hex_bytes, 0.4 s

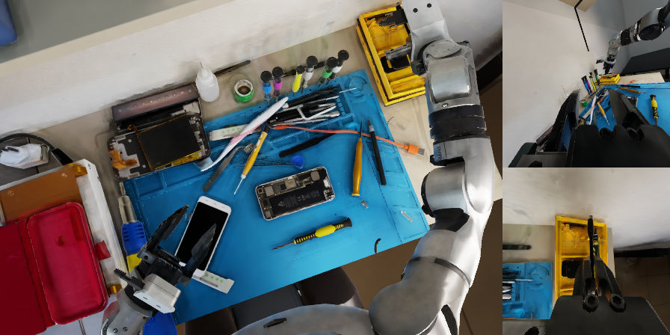R 262 798 348, -1 82 58, 94 -20 29, 5. L -73 704 49, 60 -15 78, 77 35 -53, 41. Camera 867, 0 99 17, 100 0 0

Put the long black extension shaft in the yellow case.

7B07D8888800800800FFF800800800800800800830
